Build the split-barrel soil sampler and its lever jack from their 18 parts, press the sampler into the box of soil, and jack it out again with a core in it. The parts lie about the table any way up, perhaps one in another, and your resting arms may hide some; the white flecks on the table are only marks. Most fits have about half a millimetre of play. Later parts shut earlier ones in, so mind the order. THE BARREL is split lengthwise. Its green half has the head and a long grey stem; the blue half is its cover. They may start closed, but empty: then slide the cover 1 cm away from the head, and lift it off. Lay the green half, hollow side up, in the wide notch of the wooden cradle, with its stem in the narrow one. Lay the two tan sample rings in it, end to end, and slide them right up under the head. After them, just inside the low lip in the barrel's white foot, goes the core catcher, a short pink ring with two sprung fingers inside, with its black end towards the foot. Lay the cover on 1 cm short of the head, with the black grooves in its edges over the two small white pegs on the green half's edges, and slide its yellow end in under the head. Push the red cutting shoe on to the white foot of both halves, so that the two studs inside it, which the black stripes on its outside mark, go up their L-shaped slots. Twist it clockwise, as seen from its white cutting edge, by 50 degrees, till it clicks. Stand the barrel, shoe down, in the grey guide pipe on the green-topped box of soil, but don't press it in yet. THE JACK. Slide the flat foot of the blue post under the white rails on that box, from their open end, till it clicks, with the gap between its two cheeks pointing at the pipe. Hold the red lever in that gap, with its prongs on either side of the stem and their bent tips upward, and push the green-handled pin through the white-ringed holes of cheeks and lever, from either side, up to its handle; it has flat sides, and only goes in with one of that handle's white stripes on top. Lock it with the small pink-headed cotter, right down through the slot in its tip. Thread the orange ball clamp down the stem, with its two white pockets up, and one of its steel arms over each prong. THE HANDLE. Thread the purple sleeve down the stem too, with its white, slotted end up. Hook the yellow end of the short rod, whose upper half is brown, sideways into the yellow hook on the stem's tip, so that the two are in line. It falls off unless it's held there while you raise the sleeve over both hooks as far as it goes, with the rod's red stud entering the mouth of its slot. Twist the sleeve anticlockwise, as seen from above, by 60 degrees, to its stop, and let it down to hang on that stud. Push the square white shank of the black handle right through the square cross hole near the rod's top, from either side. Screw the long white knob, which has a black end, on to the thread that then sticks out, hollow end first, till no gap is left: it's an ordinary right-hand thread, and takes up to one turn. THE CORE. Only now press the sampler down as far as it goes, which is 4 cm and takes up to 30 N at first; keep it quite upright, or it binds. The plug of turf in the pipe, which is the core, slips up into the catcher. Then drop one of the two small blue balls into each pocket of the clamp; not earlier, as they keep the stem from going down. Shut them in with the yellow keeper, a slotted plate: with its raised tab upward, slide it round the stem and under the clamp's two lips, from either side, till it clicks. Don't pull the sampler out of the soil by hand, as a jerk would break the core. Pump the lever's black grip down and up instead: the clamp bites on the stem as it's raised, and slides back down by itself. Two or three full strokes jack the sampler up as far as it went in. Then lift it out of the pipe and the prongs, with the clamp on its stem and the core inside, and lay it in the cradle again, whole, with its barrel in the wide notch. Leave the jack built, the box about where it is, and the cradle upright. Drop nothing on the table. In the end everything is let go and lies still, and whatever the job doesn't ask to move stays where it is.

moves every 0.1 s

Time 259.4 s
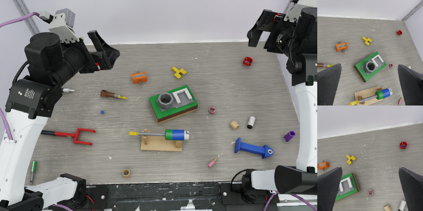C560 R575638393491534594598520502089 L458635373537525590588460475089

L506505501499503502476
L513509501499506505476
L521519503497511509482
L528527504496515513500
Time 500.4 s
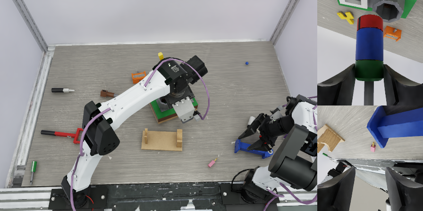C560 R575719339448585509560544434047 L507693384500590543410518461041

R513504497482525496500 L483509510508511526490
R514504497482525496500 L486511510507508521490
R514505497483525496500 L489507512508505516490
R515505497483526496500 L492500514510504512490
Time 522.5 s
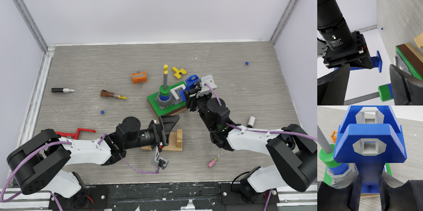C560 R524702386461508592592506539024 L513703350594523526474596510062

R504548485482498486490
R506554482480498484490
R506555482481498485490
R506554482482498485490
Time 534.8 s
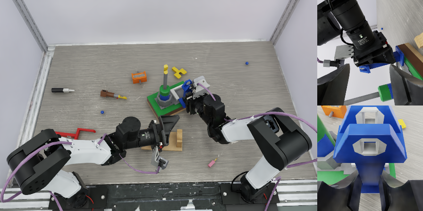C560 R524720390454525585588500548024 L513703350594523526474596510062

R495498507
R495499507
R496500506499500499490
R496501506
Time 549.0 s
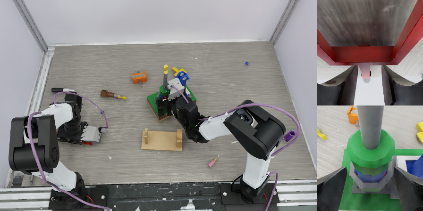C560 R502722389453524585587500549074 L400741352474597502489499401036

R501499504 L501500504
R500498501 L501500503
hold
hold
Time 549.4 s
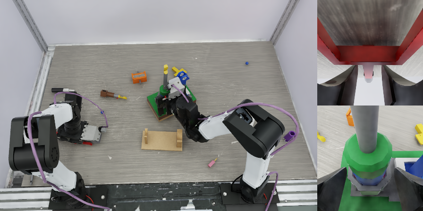C560 R502721390453523585587501548074 L400741353474597503489500401036

R500500500499500499473 L501500500500499500470
R500500500499500499473 L501500500500499500470
R500500500499500499480 L501500500500499500479
R501501500500501499490 L501500500500500500495
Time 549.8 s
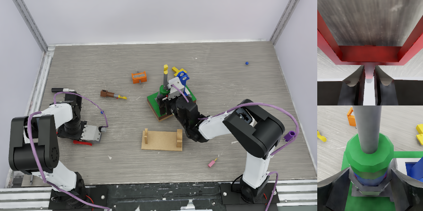C560 R501721390452523585587501549058 L400741353475597503489500401012

R502501500500501499490 L500500500500500500495
R502501500500501499490 L500500500500500500495
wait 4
R503500499500503499490 L501493504501500500490
R504500498500505499490 L501488507502500500490
R505500497500506499490 L501486508
R507500496500508499490 L501482507
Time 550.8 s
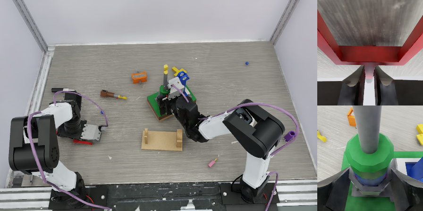C560 R501721390452523585587501549058 L400740354475597503489501401012

R508501496500510499490 L501481504
R509500495500511499490 L501481500
R509501494500511499490 L501480499501500501490
R509501493500510499490 L501479499
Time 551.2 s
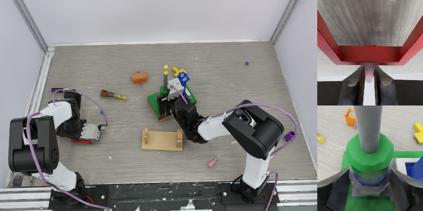C560 R502721390456523587589500545058 L400739353475597502489499401012

R509501492499510499490 L501480500
R508501491499509499490 L500483501
R507501490499508499490 L500485502
R506501491499507499490 L500487503
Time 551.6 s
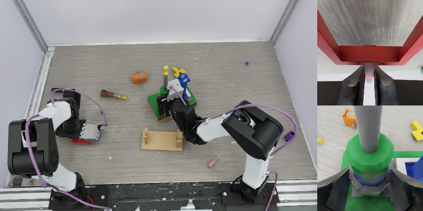C560 R502721389459523588591500542058 L401737352475597501489498401012

R506501491499506499490 L500487504
R506501492499505499490 L500487505
R506501492499504499490 L500488505
R506501492499504499490 L499492503
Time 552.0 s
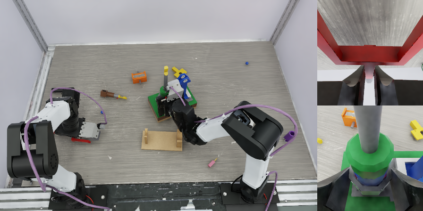C560 R502721389460523589591500541058 L400734353475597504489501401012

R506501492499504499490 L499497501
R506501493499504499490
R506501494499503499490
R505501496
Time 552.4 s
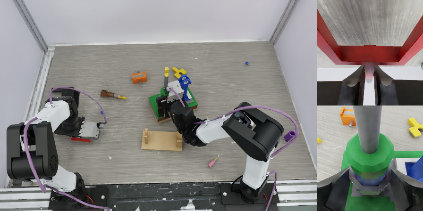C560 R502721388463523590592500538058 L400734353475597504489501401012

R504501497
R503501498
R503501498
R504501498
R503501498
R503501498
R503501498
R503501498
R503501498
R503501498
R503501498500500499519
R504501498500500499519
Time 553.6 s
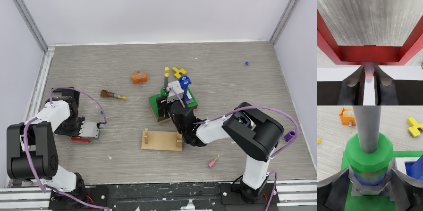C560 R503721387464523590593500537067 L400734353475597504489501401012

R503501498500500499516
hold
R497501501
R497501501
R497501501
R497501501
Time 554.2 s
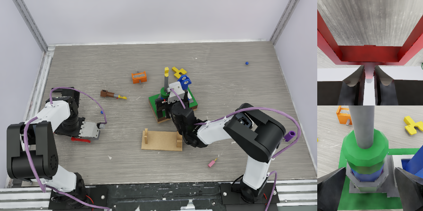C560 R504721387465524591593499536076 L400734353475597504489501401012

R497501500
R497501500
R498501500
hold
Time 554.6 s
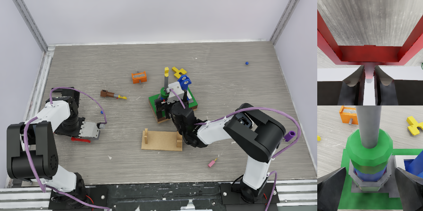C560 R503721386463524590592499538076 L400734353475597504489501401012

hold
hold
hold
hold
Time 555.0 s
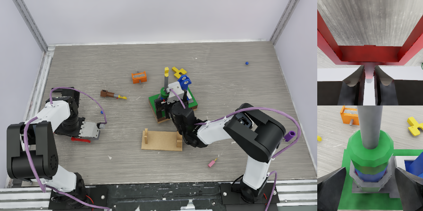C560 R503721386463523590592499539076 L400734353475597504489501401012

hold
hold
hold
hold
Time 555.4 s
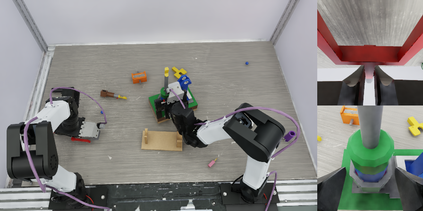C560 R503721386463523590592500539076 L400734353475597504489501401012

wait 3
L500492503
L500484507502500500490
L503477509507495500490
L506472509511490500490
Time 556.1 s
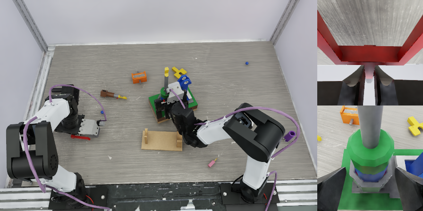C560 R503721386463523590592499539076 L401731355474596506490503401012

L509476503514484499490
L510478499516480498490
L510480501518477497490
L511482502519476496490
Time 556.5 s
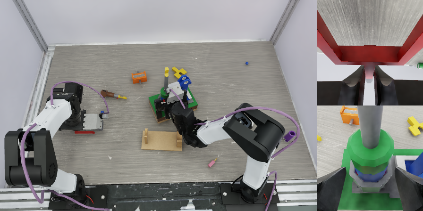C560 R503721386463523590592499539076 L404726356474595514505516401012

L512484503519476495490
L513484505521476494490
L513484507522476493490
L514484509524476492490
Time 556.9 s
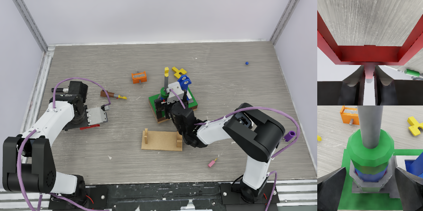C560 R503721386463523590592499539076 L408723357473594523524529408012

L514486510524476491490
L515487510524476490490
L516488510523476489490
L517487510524477488490
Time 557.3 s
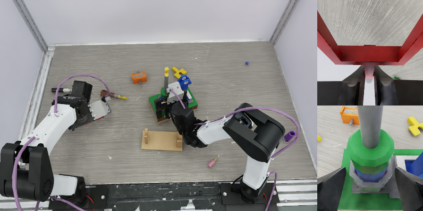C560 R503721386463523590592499539076 L413721358474591533543542420012

L518487511524477486490
L518486511524477485490
L518485513524477484490
L519485514524478483490
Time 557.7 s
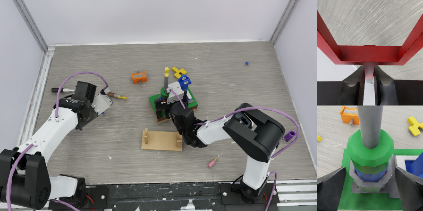C560 R503721386463523590592499539076 L419718360476587543561548437012

L520485514524479482490
L521484514524479481490
R503498496 L522482514524479480490
R505496492500501500500 L523481515524479479490
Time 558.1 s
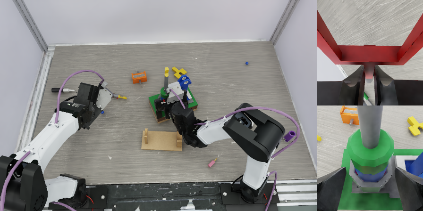C560 R503721386463524590592499538076 L425716361480583553576547456012

R507492484 L523481515523480478490
R506487477500499501500 L523480515523480477490
R506478467499493503500 L523480515522481477490
R504474458498487504500 L523479516522482477490
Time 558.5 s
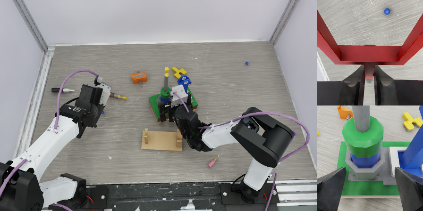C560 R508719381463524590592499539076 L431714362484578561589538474012

R502480462497487504500 L518481515519485481490
R499486464495482504465 L519479515519485480490
R496494465493477503465 L520477515519485478490
R488495470493472502474 L523475515520484476490
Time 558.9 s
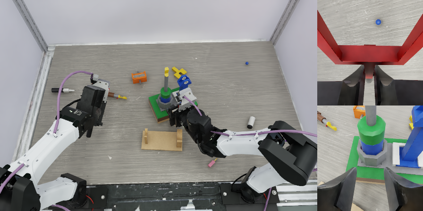C560 R510713372450524583586503551042 L436712363488574567596526489012

R480486478494470504500 L525473516521484474490
R472482485495468505500 L526471515521484472490
R468482486495466504500 L526470515521484471490
R467476486497465505500 L525469514520484470490
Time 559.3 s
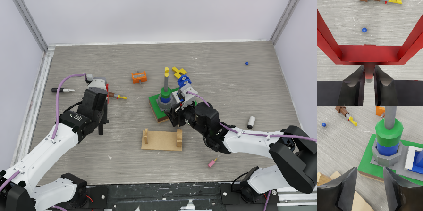C560 R506709370432525568572510568041 L443708363493567573600508502012

R468474486498465506500 L525467515520485470490
R471475485498465506500 L525466514519485469490
R474477485498465505500 L525465513518486469490
R478477484498464505500 L525463512517487468490
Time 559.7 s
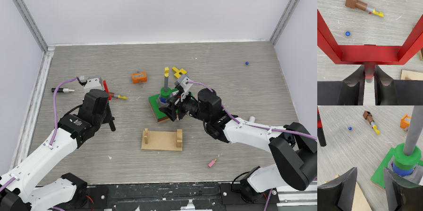C560 R500702370415522548552515584041 L449704364499561579598485513012

R481475483499464506500 L524462512517487468490
R486474481499464507500 L523461511516488467490
R490474480499464507500 L523461509516488467490
R494473478499464507500 L522460508515489466490
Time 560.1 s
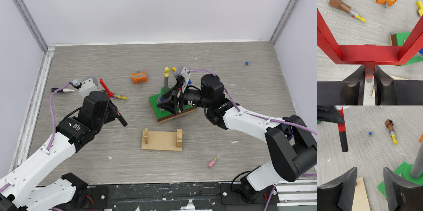C560 R497696370404516524527519595041 L456699364505554584590461520012

R496472478500464507500 L522458507515489466490
R489480478499469507500 L520458507514490467490
R481488479499473505500 L519459507513491468490
R483495481498480503500 L513465508512493475490
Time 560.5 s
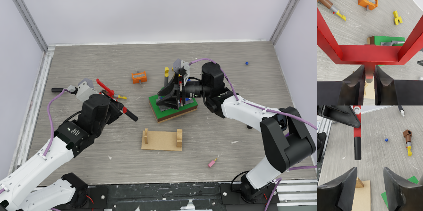C560 R494691369401511502504520598041 L461693364510547588576440523012

R482497484499486502500 L509469508511494480490
R482496485500491502500 L506472508510495484490
R480496486500493502500 L506474507510496486490
R481497489500494502500 L505474507510497488490
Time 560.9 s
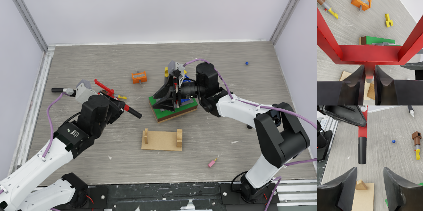C560 R491693366401510495497521598041 L463691364511545589570433525012

R484497493500496501500 L504475507510497489490
R487496495500497501500 L504475507510498490490
R487495494500497501500 L503476507510498491490
R487495493500497502500 L503477507509498492490
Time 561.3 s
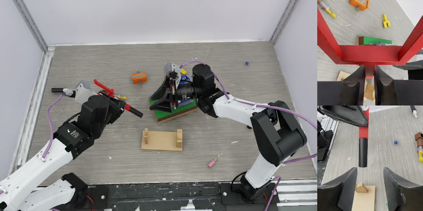C560 R488694366401510494496521598041 L463691364512544589568431525012

R486496492499496501500 L503477507509498492490
R488496493499496501500 L503478507509498493490
R491495494499497501500 L502479507509499493490
R493494494500497501500 L502482506508499494490
